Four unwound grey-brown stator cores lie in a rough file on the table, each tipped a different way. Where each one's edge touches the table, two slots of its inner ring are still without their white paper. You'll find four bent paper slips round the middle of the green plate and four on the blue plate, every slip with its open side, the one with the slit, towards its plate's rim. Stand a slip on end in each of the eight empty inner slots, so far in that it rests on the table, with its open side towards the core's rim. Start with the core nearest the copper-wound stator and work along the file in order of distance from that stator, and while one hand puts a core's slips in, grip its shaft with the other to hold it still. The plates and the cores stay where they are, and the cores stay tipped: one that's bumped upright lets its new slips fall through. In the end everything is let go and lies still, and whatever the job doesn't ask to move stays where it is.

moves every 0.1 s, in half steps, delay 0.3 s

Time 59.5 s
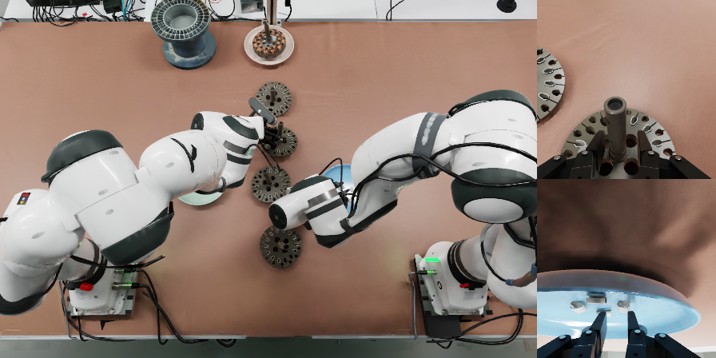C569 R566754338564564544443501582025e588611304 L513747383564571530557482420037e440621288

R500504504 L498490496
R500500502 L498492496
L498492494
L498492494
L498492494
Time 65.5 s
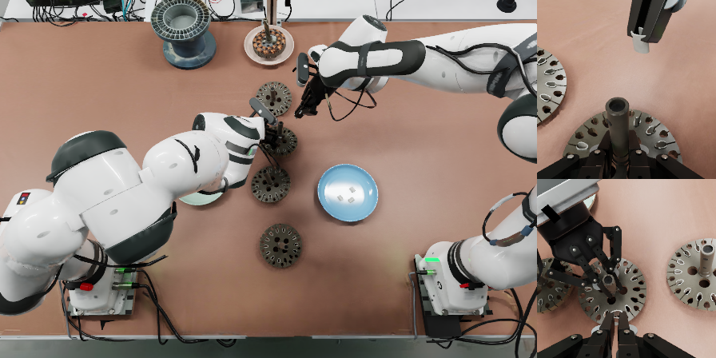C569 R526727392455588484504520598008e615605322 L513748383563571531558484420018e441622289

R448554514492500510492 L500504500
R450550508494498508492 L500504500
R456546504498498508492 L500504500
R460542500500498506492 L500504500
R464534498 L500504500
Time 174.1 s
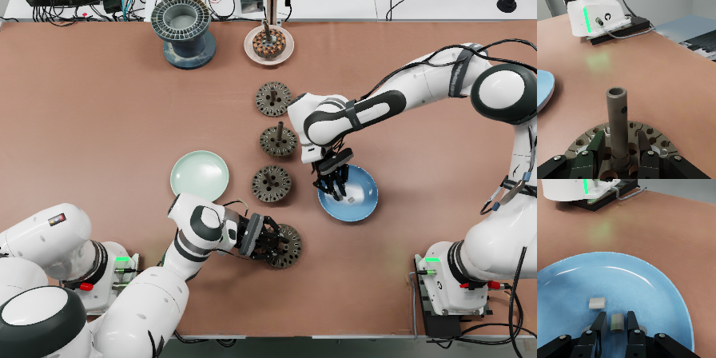C569 R563756330543563436417500444024e625640351 L515747287583551476464516408036e427623230

L496500500
L496500500
hold
hold
hold
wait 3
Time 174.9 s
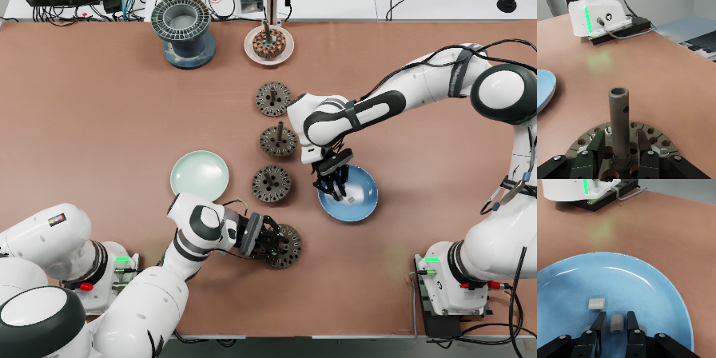C569 R563756330544563436417500444024e625640351 L515747288583551476464515408036e427623230

R502500502500500500475 L500500500500500500464
R502500502500500500475 L500500500500500500464
R502502502500500500476 L500500500500500500465
R500500504500502500492 L500500500500500500483
R500500506500502500492 L500500500500500500483
R500500506500502500492 L500500500500500500483
R500500504
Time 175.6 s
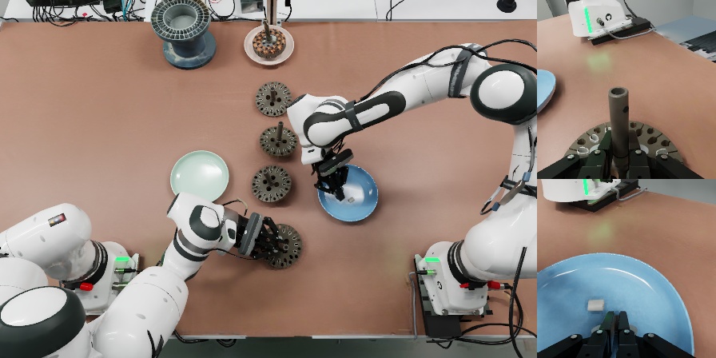C569 R563756330544563436417500444008e625639351 L515747287583551476464515408018e427623230

R500500504
R500500504
R500500504
R500482504 L500502500
R500464506 L500504500
R498448502502498510492
R496432500502496518492
R492424488504490530492
R494422478508482540492
R496430464510478546492
R498440458514474548492e592430469
R498450452516472548492e592446473
R494458448516470548492
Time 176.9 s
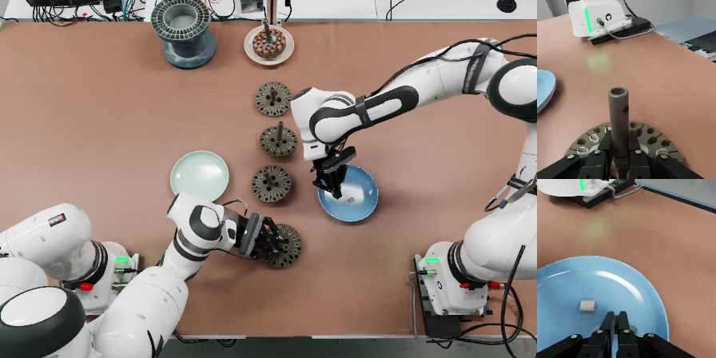C569 R559750328535569437419489443008e631635350 L515747287583551476464515408018e427623230

R488464442516470548492
R482468442516470546492e576484483
R480470442518470546492e570492486
R474468440518468546492
R466470434516470546492
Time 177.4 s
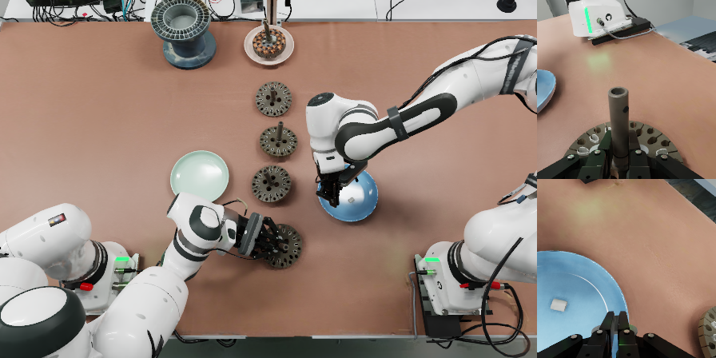C569 R555743319520583447433472431008e645628347 L515747287583551476464515408018e427623230

R462470434516470546492e552518500
R460472434518468544492e542522504
R456472432518470544492
R452472432518472544492
R454474434520474542492
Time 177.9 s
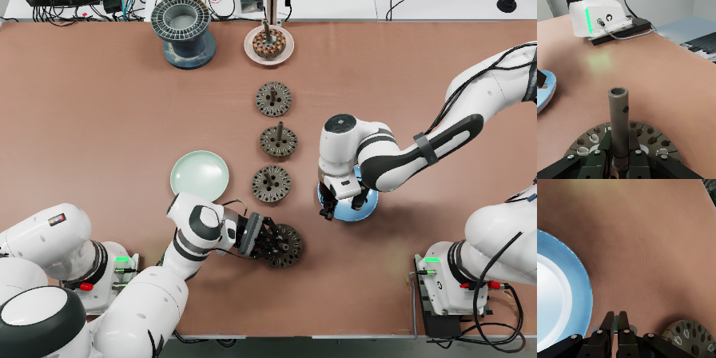C569 R549741308505592462456468416008e652626345 L515747288583551476465515408018e427623230

R456478438524474540492
R456480440526474536492e478482494
R454486444530474534492e458470490
R452490446532474532492
R448494450534474532492
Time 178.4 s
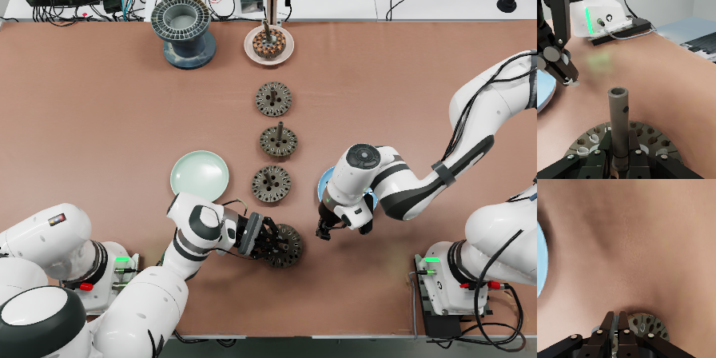C569 R540739295485595472481469407008e653628346 L515747288583551476465515408018e427623230

R450502456538474530492
R452508466540474528492
R454510474542476528492
R454512484544478526492
R452512492542480526492
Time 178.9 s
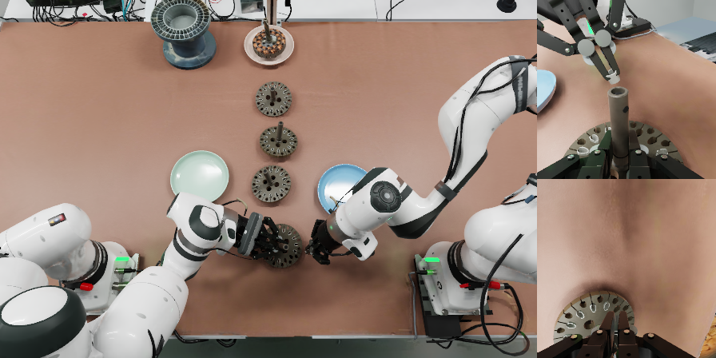C569 R532738282466592482504482402008e645628347 L515747288583551476465515408018e427623230

R450512502542482524492
R448512508542482524492
R448514514540486522492
R450514518538488522492e430472468
R454516522532490518492e438476470
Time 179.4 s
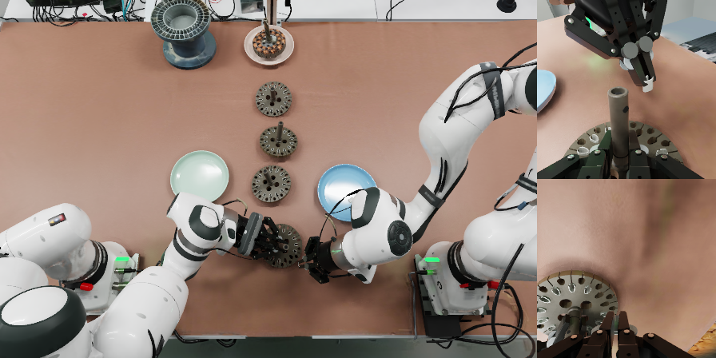C569 R526741274452588494520504402008e632626346 L515747288583551476465515408018e427623230

R458514526528494514492
R462510530524496512492
R466502530520500510492
R468500530514502508492
R470500530512502506492
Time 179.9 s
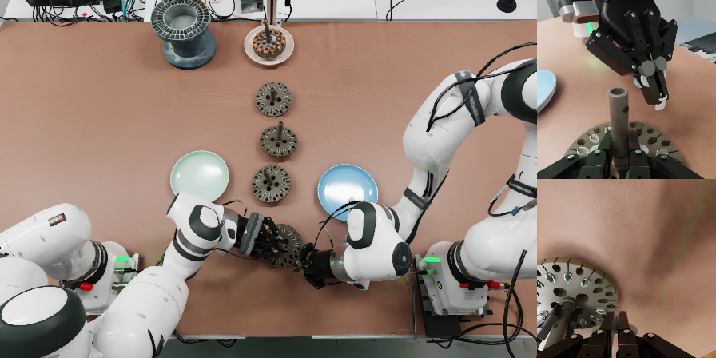C569 R522746273444583502528521406008e622627345 L515747288583551476465515408018e427623230

R470502530510504506492
R470504528510504506492
R472498524508504506492
R472494520508502506492
R472488516508502506492
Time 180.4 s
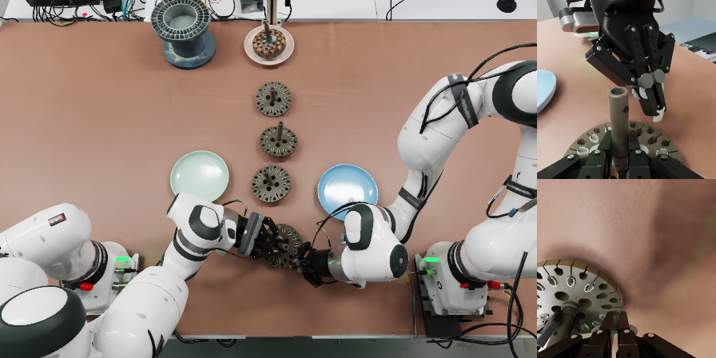C569 R521749275443582504529524407008e620628344 L515747288583551476465515408018e427623230

R472488516508502506492
R474488516508502506492
R474488516508502506492
R478488514506504506492
R484490510506502504492
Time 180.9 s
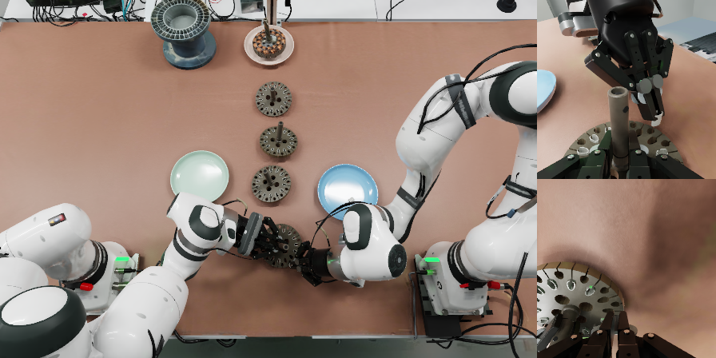C569 R520750276443582504529525408008e619628344 L515747288583551476465515408018e427623230

R494492508
R500494506
R502494506
R504496506
R504496504
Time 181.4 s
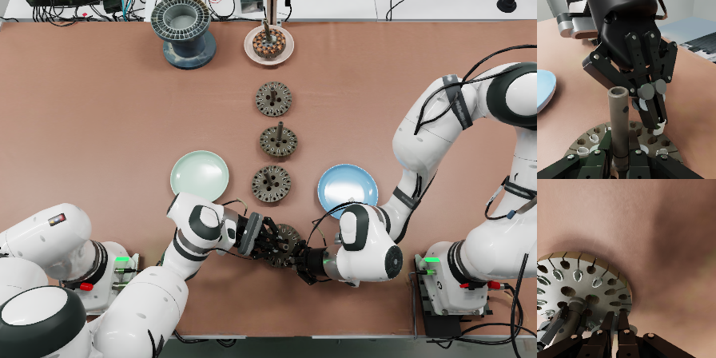C569 R517750277441581507527528408008e617628344 L515747288583551476465515408018e427623230

R506498500
R506500498
R508502496
R508502496
R506502496
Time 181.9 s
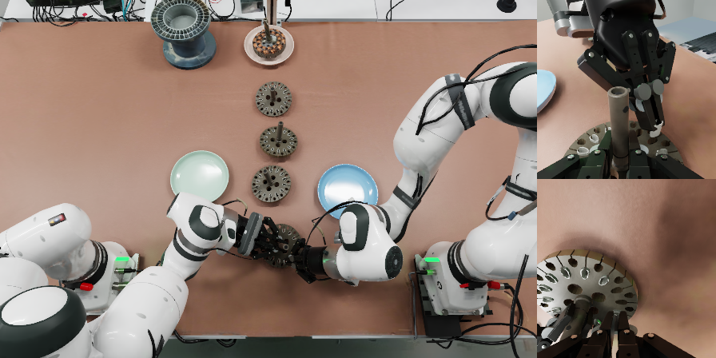C569 R516749278440580508527529408008e617626343 L515747288583551476465515408018e427623230

hold
hold
hold
hold
R500506504
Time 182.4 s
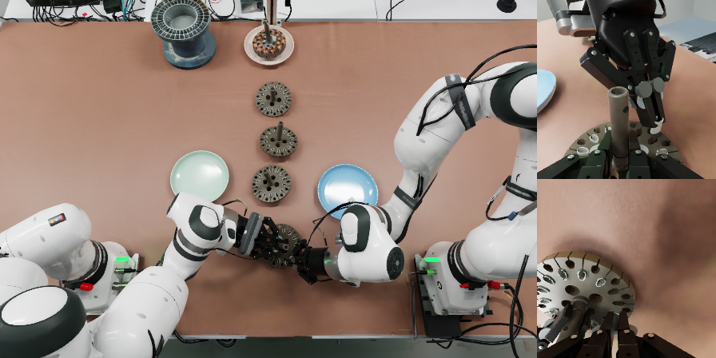C569 R517749277441580508527529408008e617626342 L515747288583551476465515408018e427623230

R502512506
R500516506
R500520508
R498520506
R496518502
R494516498
R492514496
R492512496
R492512494
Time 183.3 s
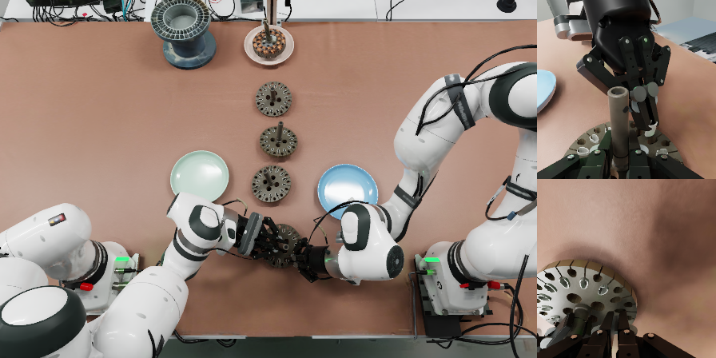C569 R518751279441580509527530408008e617626343 L515747288583551476465515408018e427623230

R492512494
R490514494
R490512494
R490510494
R490508494
R490508494
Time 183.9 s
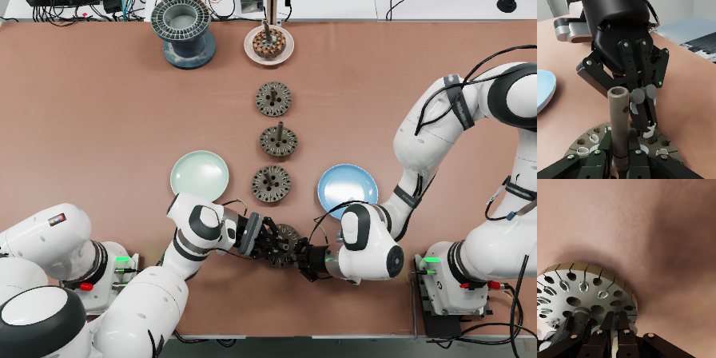C569 R519752279441580509527530408008e617627343 L515747288583551476465515408018e427623230

R490508494
R492506494
R494506494
R496506494
R496506494
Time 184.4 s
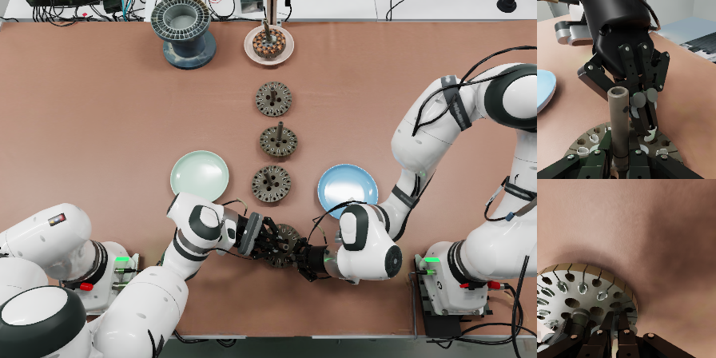C569 R518752279441580509527530409008e616627343 L515747288583551476465515408018e427623230

R498506494
R498508496
R498508500
R498506502
hold
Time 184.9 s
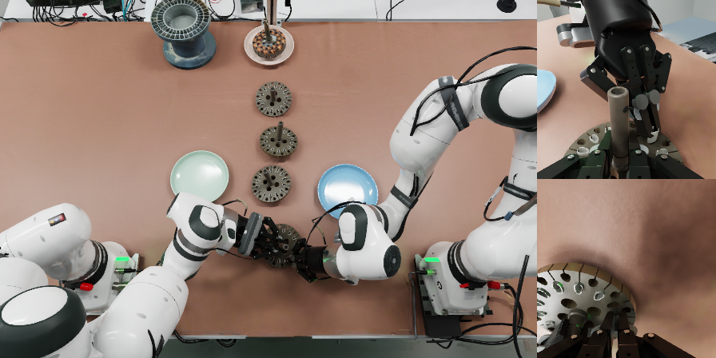C569 R517753279441580508527529408008e616629344 L515747288583551476465515408018e427623230

hold
hold
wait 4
R500498502502500500514
R500498502502500500512
R500498502502500500512
